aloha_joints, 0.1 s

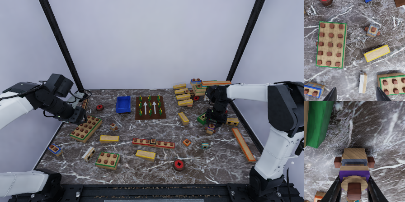R joints 16 104 72 -58 1 43, 315 -321 53, 0 0 -100, -49 -87 0, 30. L joints -18 65 65 -66 -1 -1, 240 330 199, 40 -11 -91, -25 -97 0, 51. Camera -179 3 660, 76 1 -65, 0 -100 -1
[-0.313, 1.129, 1.132, -1.155, -0.013, -0.015, 0.54, 0.284, 1.818, 1.249, -1.004, 0.013, 0.757, 0.32]

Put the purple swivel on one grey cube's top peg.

[-0.313, 1.129, 1.132, -1.155, -0.013, -0.015, 0.54, 0.292, 1.827, 1.224, -0.982, 0.018, 0.765, 0.00]
